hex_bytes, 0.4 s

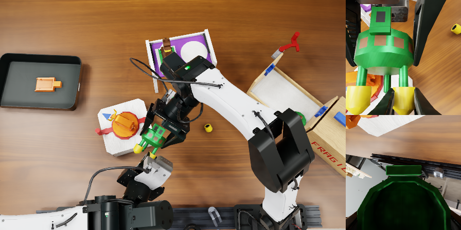R -51 750 175, -58 61 -54, 82 38 -43, 64. L -59 757 121, 23 50 83, 80 38 -45, 20. Camera 903, 0 95 30, 100 0 0

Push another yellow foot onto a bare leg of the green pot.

7A480983E7E47AD82475F8837FF81780C84177FD9E
